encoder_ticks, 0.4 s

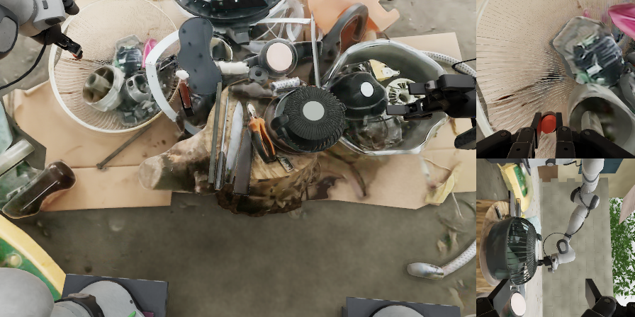R joints -1 48 -29 -109 73 60 107, 469 -271 141, -9 100 1, 1 -1 100, 88. L joints -112 -78 121 -88 78 131 11, 678 550 -48, 20 -2 -98, -44 -90 -7, 20. Camera 171 8 710, 27 5 -96, 7 -100 -3
2031,2597,1715,803,2879,2731,3260,88,772,1155,3421,1047,2937,3536,2174,20

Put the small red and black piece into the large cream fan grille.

2031,2597,1715,803,2879,2731,3260,88,626,952,3442,1370,2942,3585,2305,0
